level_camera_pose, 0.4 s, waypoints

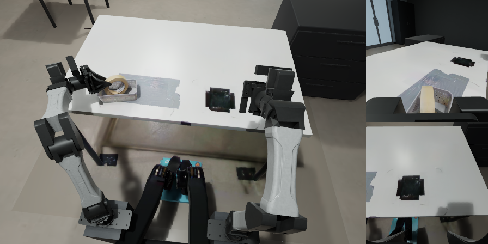R 258 582 435, 10 64 76, 99 -1 -12, 74. L -317 717 665, 87 9 49, 50 -3 -87, 21. Camera 820, 2 84 54, 100 -3 0
R564645359510564576599499488074 L421679416587509549550497413021

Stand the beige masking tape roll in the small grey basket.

L421682417586509550550498414000
